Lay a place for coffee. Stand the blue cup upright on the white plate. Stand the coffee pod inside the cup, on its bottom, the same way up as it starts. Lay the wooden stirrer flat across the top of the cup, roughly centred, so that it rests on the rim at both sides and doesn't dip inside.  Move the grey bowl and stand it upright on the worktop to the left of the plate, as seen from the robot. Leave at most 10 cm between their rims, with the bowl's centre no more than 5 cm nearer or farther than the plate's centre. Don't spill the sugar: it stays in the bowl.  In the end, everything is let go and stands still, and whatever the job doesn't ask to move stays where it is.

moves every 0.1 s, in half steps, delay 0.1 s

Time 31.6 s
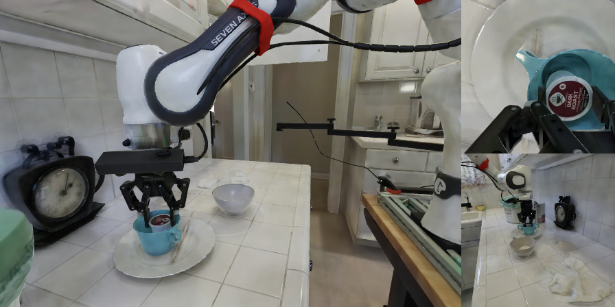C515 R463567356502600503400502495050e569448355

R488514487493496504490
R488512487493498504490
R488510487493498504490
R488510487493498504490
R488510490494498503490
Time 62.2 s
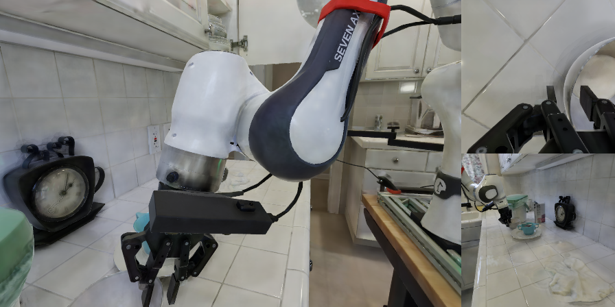C515 R474571313472595486415469457032e577440351

hold
R508476503
R514454506
R522420512
R533396516
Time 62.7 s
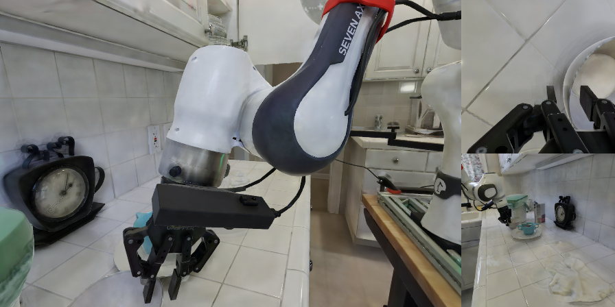C515 R475568313471595486416468457032e579437352

R537400517
R539412516
R532448511499500493500
R524478505499500493500
R517498501499500493500
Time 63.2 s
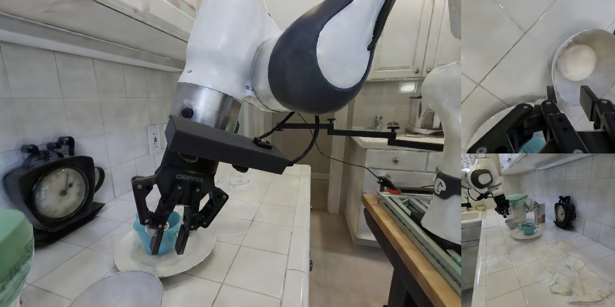C515 R478552316470594487416467457032e589429354

R510506496497500494500
R507506496497500494500
R504504496
R502502496
hold
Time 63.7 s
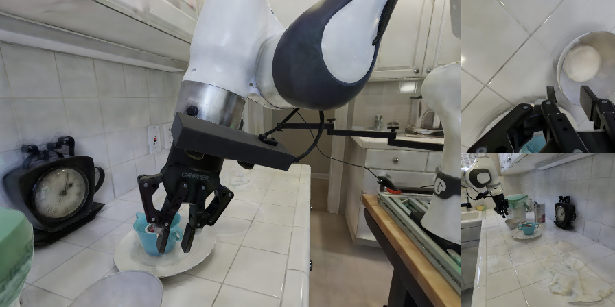C515 R480552316472595487415469457032e590428354

R496500498
R493498498
R493498498
R493498498
R496500498
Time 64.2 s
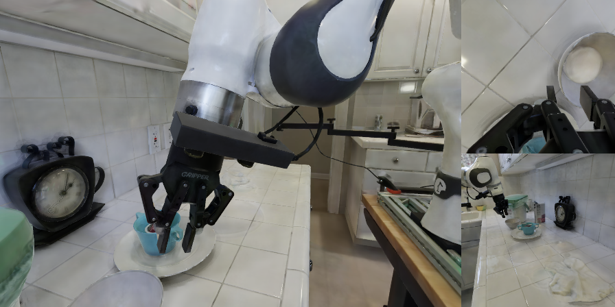C515 R480552316473595486415469457032e590428355

R497502500
R499504499
R499504499
R499504499
R499504499
R499504499
R499504499
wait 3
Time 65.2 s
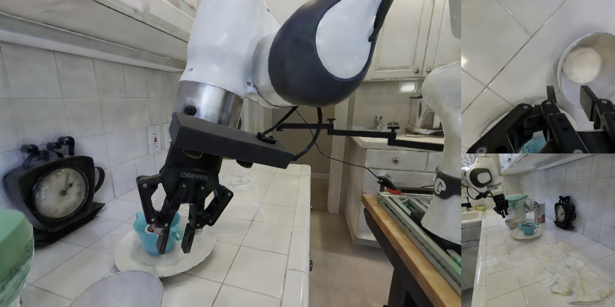C515 R480552316473595486415470457032e590428355

hold
hold
hold
hold
hold
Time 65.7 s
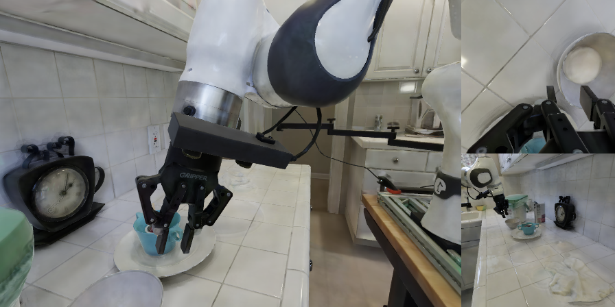C515 R480552316473595486415469457032e590428355

done
